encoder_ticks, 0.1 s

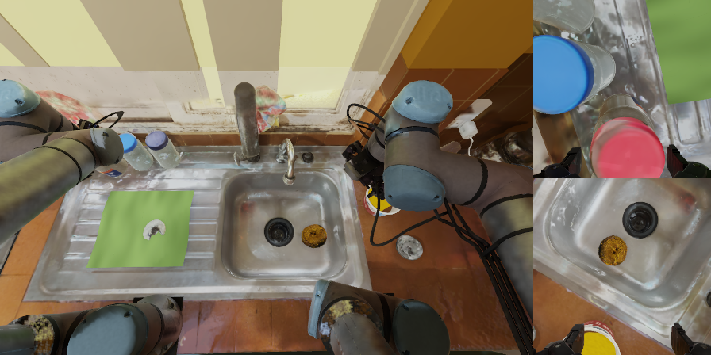R joints 76 -112 130 -111 -92 46, 345 -260 178, 3 -5 -100, 87 50 0, 88. L joints 97 -87 123 -139 -82 -67, 468 535 124, 19 18 -96, -96 26 -14, 88. Camera 75 3 754, 44 -2 -90, -1 -100 1
2911,778,3529,791,1002,2576,88,3156,1061,3449,471,1121,1286,88

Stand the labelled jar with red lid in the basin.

2911,778,3529,791,1002,2576,88,3160,1063,3459,449,1112,1294,88
